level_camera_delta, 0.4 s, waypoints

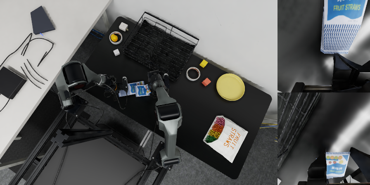R 86 1021 242, 4 100 -4, 10 -4 -99, 72. L -148 1063 236, 8 100 2, 15 0 -99, 0. Camera 1081, 0 98 21, 100 0 0

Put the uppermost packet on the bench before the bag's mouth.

R647504429503530500495 L502502501500500500500
